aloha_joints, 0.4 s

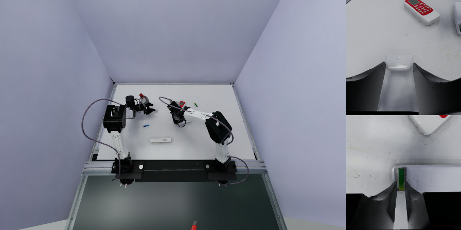R joints 44 114 78 -28 14 24, 334 -22 32, 47 12 -88, 28 -96 1, 13. L joints 0 120 57 38 64 25, 452 166 56, 41 -89 -21, -91 -41 -3, 48. Camera -171 21 957, 52 -1 -85, -1 -100 1
[-0.005, 2.097, 0.997, 0.655, 1.109, 0.440, 0.51, 0.765, 1.993, 1.367, -0.495, 0.236, 0.422, 0.14]

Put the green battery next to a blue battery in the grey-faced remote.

[-0.005, 2.097, 0.997, 0.655, 1.109, 0.440, 0.45, 0.764, 1.936, 1.444, -0.614, 0.235, 0.421, 0.13]
